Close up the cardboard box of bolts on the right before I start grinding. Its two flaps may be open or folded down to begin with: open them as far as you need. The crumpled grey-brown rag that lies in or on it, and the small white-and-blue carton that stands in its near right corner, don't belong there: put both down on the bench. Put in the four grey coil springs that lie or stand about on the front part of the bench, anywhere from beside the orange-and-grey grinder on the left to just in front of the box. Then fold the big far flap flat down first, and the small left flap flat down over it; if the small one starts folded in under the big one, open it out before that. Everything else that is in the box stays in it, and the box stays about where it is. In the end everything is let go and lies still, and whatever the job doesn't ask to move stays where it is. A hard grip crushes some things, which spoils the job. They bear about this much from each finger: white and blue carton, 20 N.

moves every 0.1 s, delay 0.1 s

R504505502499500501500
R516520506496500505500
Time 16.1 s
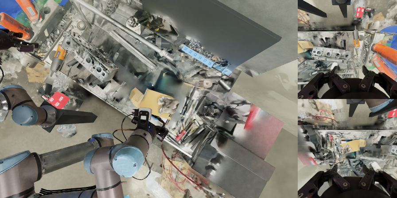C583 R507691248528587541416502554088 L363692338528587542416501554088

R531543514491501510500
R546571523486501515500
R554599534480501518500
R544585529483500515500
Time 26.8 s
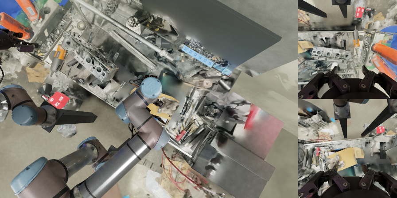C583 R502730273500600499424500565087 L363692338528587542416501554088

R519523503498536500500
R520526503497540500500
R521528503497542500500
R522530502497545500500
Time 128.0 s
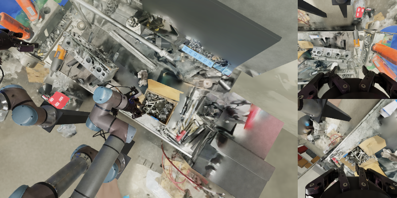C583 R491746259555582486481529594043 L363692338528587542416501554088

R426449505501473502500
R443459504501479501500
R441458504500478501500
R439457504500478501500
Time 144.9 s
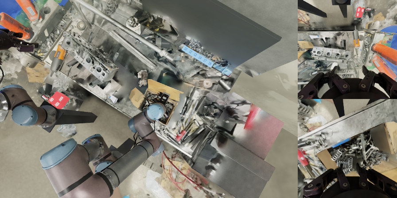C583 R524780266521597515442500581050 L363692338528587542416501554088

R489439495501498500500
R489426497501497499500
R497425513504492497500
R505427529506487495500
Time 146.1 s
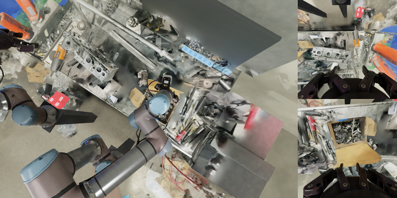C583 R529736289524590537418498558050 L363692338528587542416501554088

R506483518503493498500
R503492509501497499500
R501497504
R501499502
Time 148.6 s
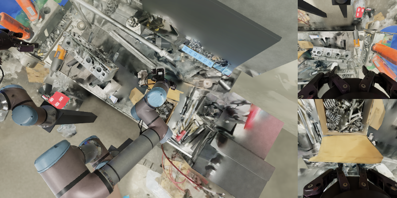C583 R526746306522584549409500541050 L363692338528587542416501554088

R496498489499500500460
R494498483500500500460
R493497480
R492498478500500500460
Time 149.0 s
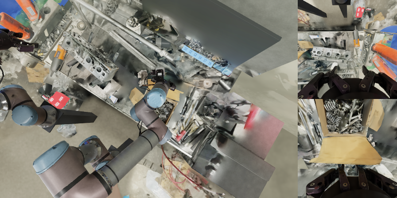C583 R525746304522585548409500541033 L363692338528587542416501554088

R491498477500500500475
R492498478500500500489
R492498478500500500490
R492498478500500500495
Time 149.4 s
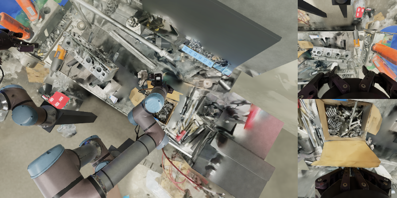C583 R522746299522585548409500541003 L363692338528587542416501554088

R491498478
R491498477
R491499477
R491499476
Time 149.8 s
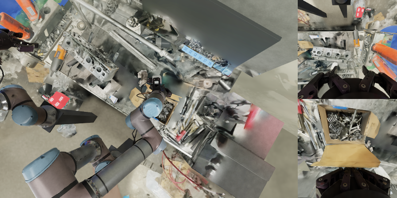C583 R520745294522585548409500541000 L363692338528587542416501554088

R492499478
R492500478
R492502478
R491503478
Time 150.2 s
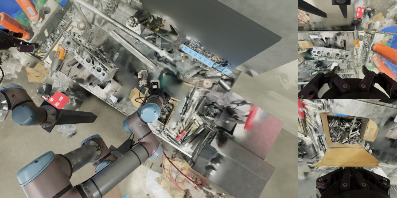C583 R518745288522585548409500541000 L363692338528587542416501554088

R491504478
R491505477
R491505477
R492505479
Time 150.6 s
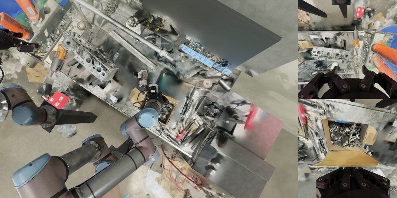C583 R516746283522585548409500541000 L363692338528587542416501554088

R493507480
R493510481
R493512482
R493514482
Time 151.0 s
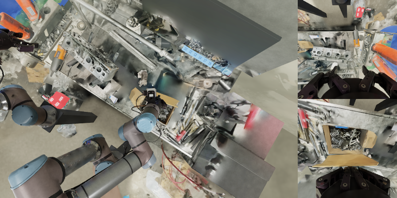C583 R514748278522585548409500541000 L363692338528587542416501554088

R493514482
R493515482
R494513483
R495515484
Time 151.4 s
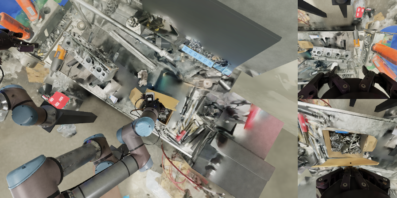C583 R512752274522585548409500541000 L363692338528587542416501554088

R495516485
R495517486
R495518486
R495519486
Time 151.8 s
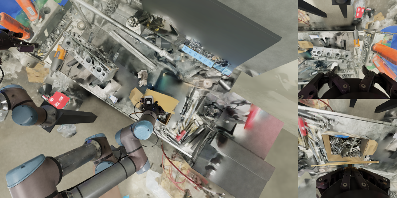C583 R511756270522585548409500541000 L363692338528587542416501554088

R495519486
R496518487
R496519489
R497520491
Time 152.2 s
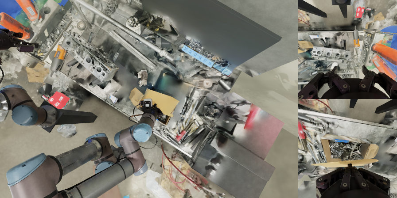C583 R509760267522585548409500541000 L363692338528587542416501554088

R497521492
R498522492
R498523492
R499518494
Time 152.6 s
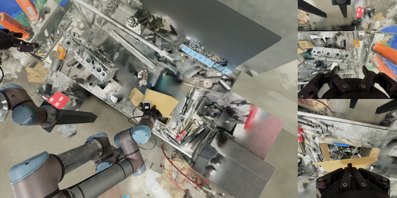C583 R509765265522585548409500541000 L363692338528587542416501554088

R499518495
R499519496
R499521496
R499519497
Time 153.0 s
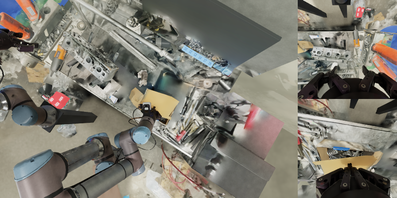C583 R508770264522585548409500541000 L363692338528587542416501554088

R500514498
R500508499
R497482499
R495457500
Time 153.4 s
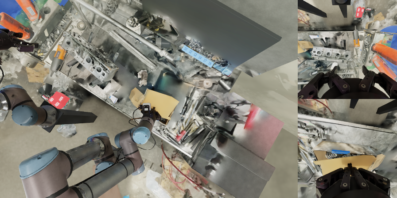C583 R508774263522585548409500541000 L363692338528587542416501554088

R478443502500503493500
R463435504500506486500
R447436505500509481500
R437439506501511477500
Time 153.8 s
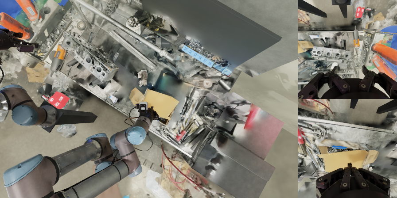C583 R503762264527584548410504543000 L363692338528587542416501554088

R430442506501512476500
R446455505502510481500
R445455505502510480500
R461467503502507486500
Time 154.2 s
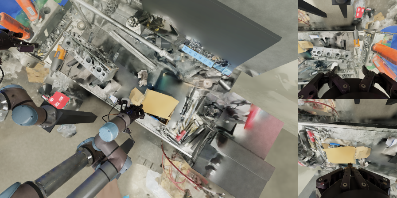C583 R488750265545578544416520551000 L363692338528587542416501554088

R473476502502505490500
R485484502502503494500
R493491501501501497500
R497495501
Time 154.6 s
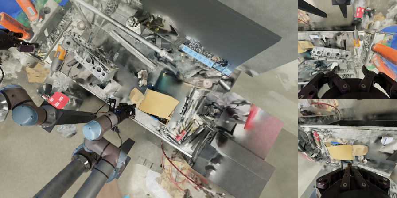C583 R481744266554572542421527555000 L363692338528587542416501554088

R499497501
R500498501
hold
hold
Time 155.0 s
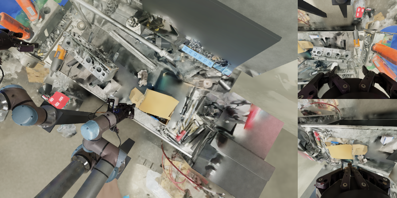C583 R480743266555572543421528555000 L363692338528587542416501554088

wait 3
R501503500
R500509503500501499500
R499518506499502499500
R497531509499502498500
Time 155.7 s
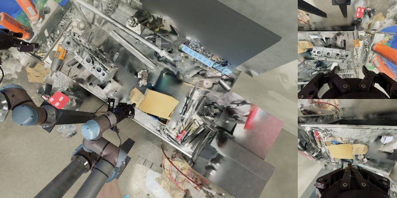C583 R480743267555571543421528555000 L363692338528587542416501554088

R493543512498503497500
R490553512498503496500
R485560509498504495500
R480564504499504494500
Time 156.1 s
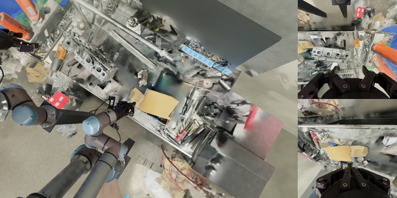C583 R479752270558571541423530557000 L363692338528587542416501554088

R476564498500504493500
R473561491500504492500
R473556485501503492500
R474549480501503492500
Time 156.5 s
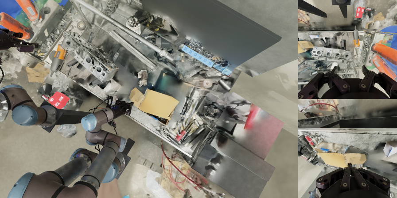C583 R474767270563568538427535559000 L363692338528587542416501554088

R476541478502502493500
R480531479502502494500
R485522483501501495500
R490513488501501497500
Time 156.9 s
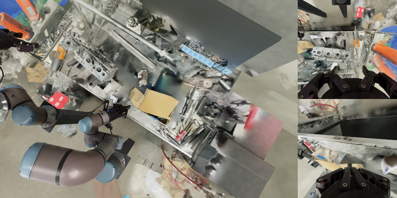C583 R469778266568563538431538561000 L363692338528587542416501554088

R494507492
R497504495
R498502497
R499501498
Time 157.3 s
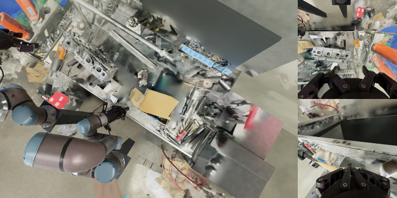C583 R467780264569562538432539562000 L363692338528587542416501554088

hold
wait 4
R504504502
R507508505
R511512507
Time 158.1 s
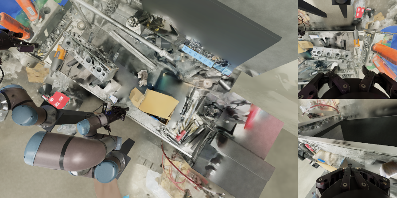C583 R467780263569561538432539562000 L363692338528587542416501554088

R512514507
R514514508
R515515508
R516515509
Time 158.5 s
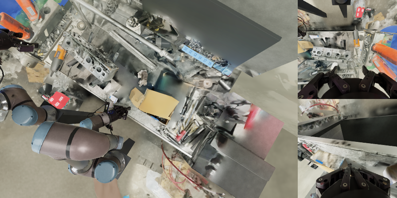C583 R470783265569562538432539562000 L363692338528587542416501554088

R514513508
R515511509
R515509509
R517507510
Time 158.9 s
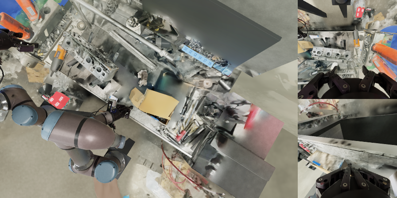C583 R473787267569562538432539562000 L363692338528587542416501554088

R518506510
R514501513
R509497515
R499488518500499502500
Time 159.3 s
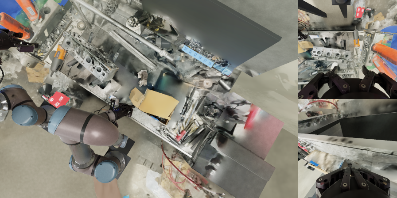C583 R477788269569562537432539562000 L363692338528587542416501554088

R491481520500498504500
R486467521500495509500
R483455523500493513500
R489443521500490518500
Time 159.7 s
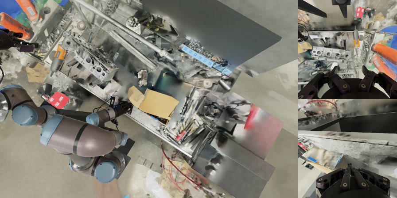C583 R476784273566564538429537560000 L363692338528587542416501554088

R496434519500489522500
R511431512500488523500
R524430506500488524500
R528444500500490519500
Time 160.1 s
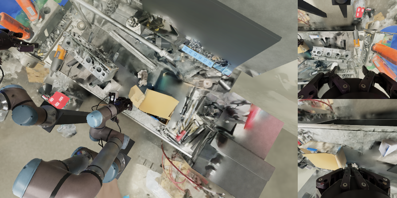C583 R475770278551574543419525553000 L363692338528587542416501554088

R528458497501492515500
R526471495501495511500
R524480495501496508500
R523484495501497507500
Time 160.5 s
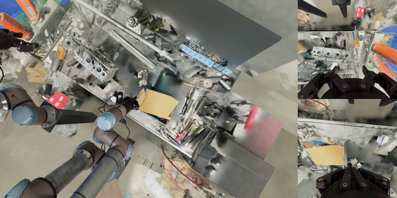C583 R481759278537581546413513547000 L363692338528587542416501554088

R523487495500497506500
R520489496500497505500
R521494496500498504500
R521498496500498504500
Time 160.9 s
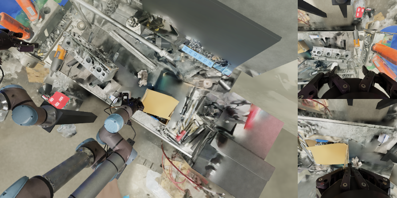C583 R486756277531583547411508545000 L363692338528587542416501554088

R522501495500498504500
R523503495501498504500
R523504494501498503500
R524505494500498503500
